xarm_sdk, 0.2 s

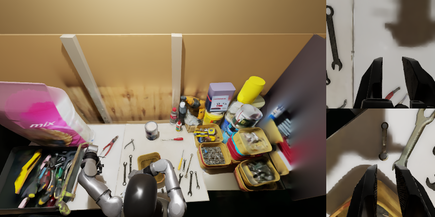R 125 96 75, -16 8 -98, 47 88 -1, 18. L 206 336 132, -18 -4 -98, -18 98 -1, 21. Camera -50 -61 1051, 66 0 -75, 3 -100 2
right.set_servo_cartesian([124.8, 95.9, 75.4, -179.6, -10.5, 152.0])
right.set_gripper_position(188)
left.set_servo_cartesian([206.1, 335.9, 131.9, -179.6, -10.4, -169.8])
left.set_gripper_position(222)

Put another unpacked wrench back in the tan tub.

right.set_servo_cartesian([122.4, 95.8, 69.2, -179.5, -10.8, 150.9])
right.set_gripper_position(195)
left.set_gripper_position(214)
